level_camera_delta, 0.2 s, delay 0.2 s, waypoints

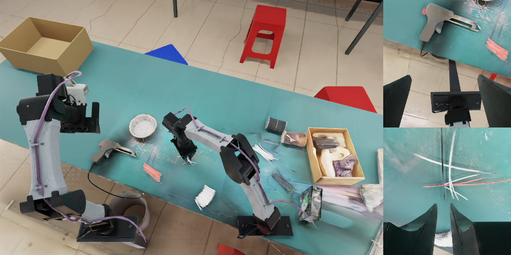R -22 934 414, -5 100 4, 87 3 49, 16. L -374 673 409, 1 89 46, 100 0 -2, 87. Camera 978, 0 85 53, 100 0 0

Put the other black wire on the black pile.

R505521490495497494501 L500500500500500500500
